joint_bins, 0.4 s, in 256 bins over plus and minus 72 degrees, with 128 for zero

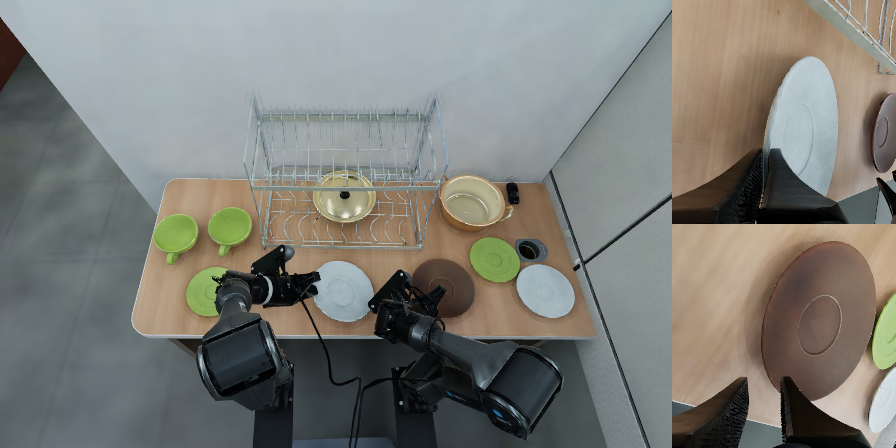R joints 43 65 -15 -41 60 33, 149 -182 51, 34 -46 -82, 52 -63 57, 23. L joints 22 77 -20 -54 54 48, 195 79 59, 28 -61 -74, 17 -73 67, 7. Camera -141 29 936, 51 -1 -86, 1 -100 1

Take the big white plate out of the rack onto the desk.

128 128 128 128 128 128 60 131 137 131 121 123 142 15
